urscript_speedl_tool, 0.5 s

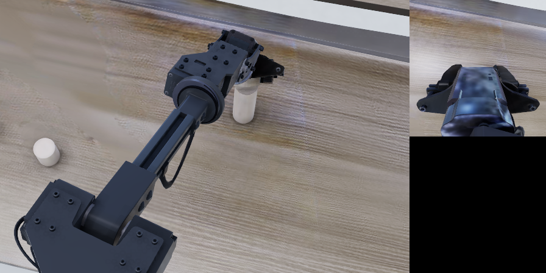R 52 740 387, 19 90 39, 98 -16 -12, 41. Camera 836, 0 93 38, 100 0 0

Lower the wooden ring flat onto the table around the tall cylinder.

speedl(in_tool([-0.009, 0.009, -0.014, -0.14, 0.37, 0.18]), a=5)
rq_move(82)
